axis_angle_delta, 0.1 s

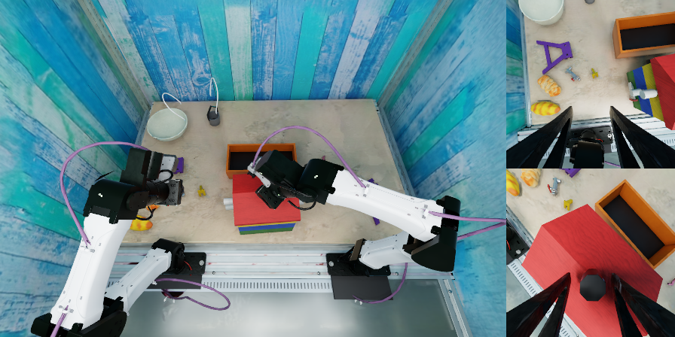R 184 2 212, 33 38 -86, 77 -64 1, 51. L 174 274 237, 47 -5 -88, -10 -100 0, 51. Camera -108 22 852, 49 3 -87, 1 -100 -2

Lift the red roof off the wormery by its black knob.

right position: 0.0 0.0 0.0; gripper: 1.1
left position: 0.0 0.0 0.0; gripper: 5.0
